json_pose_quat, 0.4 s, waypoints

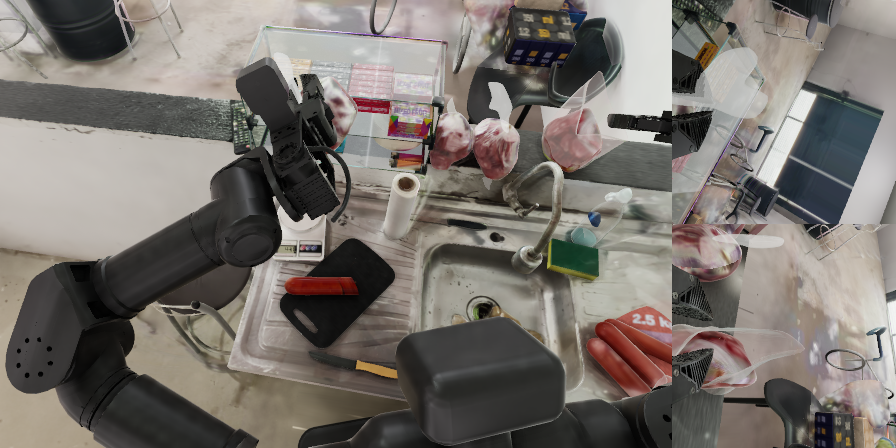R 553 -526 364, 78 12 -61, 0 -98 -20, 28. L 569 129 531, 97 -4 -23, 5 -93 38, 8. Camera 36 147 977, 50 -7 -86, -15 -99 0
{"right": {"position": [0.553, -0.526, 0.364], "rotation": [0.089, -0.896, 0.045, -0.433], "gripper": 0.028}, "left": {"position": [0.569, 0.129, 0.531], "rotation": [0.136, 0.771, 0.138, 0.607], "gripper": 0.008}}

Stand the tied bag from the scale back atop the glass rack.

{"right": {"position": [0.553, -0.525, 0.365], "rotation": [0.089, -0.896, 0.045, -0.434]}, "left": {"position": [0.670, 0.089, 0.576], "rotation": [0.124, 0.760, 0.162, 0.617], "gripper": 0.000}}
